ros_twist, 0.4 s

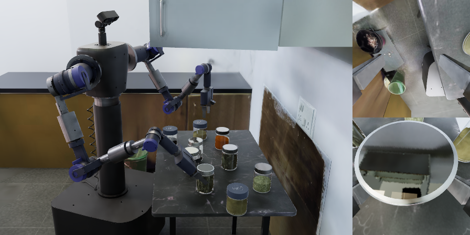R 616 -305 73, 63 30 -72, 43 -90 0, 90. L 414 466 96, 1 -1 -100, -3 -100 1, 90. Camera 989 -1673 873, -33 88 -34, 94 35 0

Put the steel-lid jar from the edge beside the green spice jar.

right_twist: {linear: {x: 0.014, y: 0.007, z: -0.002}, angular: {x: -0.01, y: 0.00, z: 0.00}}
right_gripper: {position: 0.079}
left_twist: {linear: {x: 0.000, y: 0.000, z: 0.000}, angular: {x: 0.00, y: 0.00, z: 0.00}}
left_gripper: {position: 0.090}
